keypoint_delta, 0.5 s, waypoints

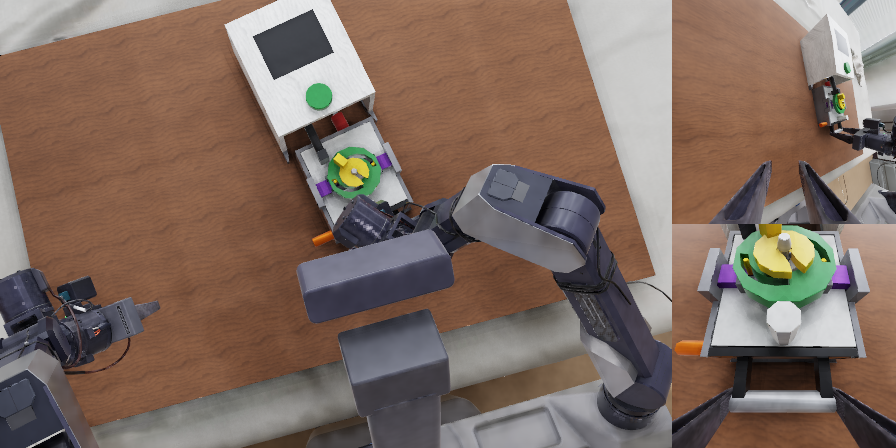R 74 1273 169, -11 97 23, 90 0 43, 82. L -261 1153 59, 52 78 34, 77 -60 20, 26. Camera 1342, 0 99 15, 100 0 0

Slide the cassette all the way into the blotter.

R496499510536500517463500483 L500500500503498501497503499
